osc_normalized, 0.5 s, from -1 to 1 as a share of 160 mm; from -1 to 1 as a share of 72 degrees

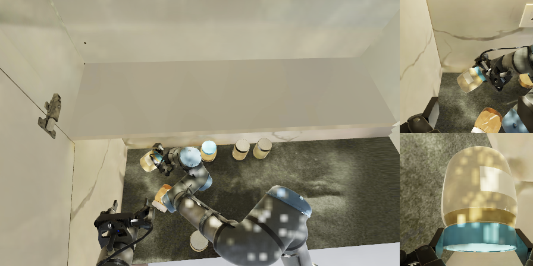R 672 163 110, 41 51 -76, 47 59 66, 77. L 371 203 419, 84 1 -55, 1 -100 0, 87. Camera 194 27 1109, 51 -7 -86, -7 -100 3

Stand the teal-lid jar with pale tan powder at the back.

[0.057, 0.009, 0.026, -0.144, -0.191, 0.173, -0.29, 0.000, 0.000, 0.000, 0.000, 0.000, 0.000, -0.99]
